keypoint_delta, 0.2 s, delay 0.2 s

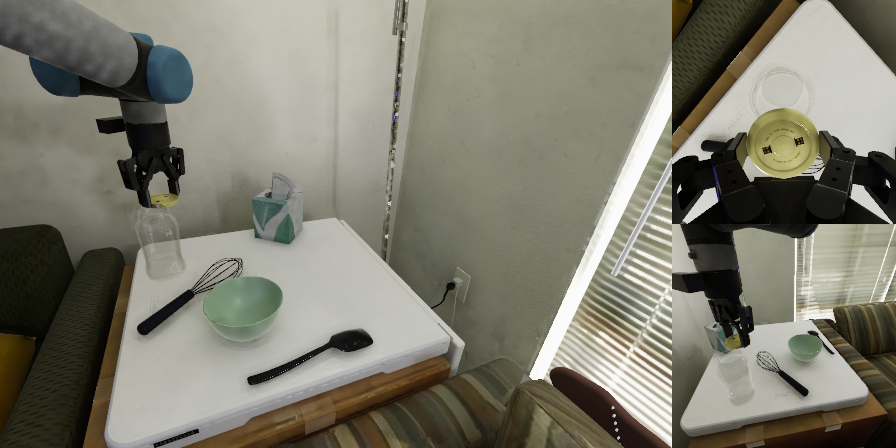R -363 281 661, -1 100 -1, 39 1 92, 62. Camera 492, 2 45 89, 100 -5 0

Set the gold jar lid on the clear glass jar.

R469521513516501536485500462
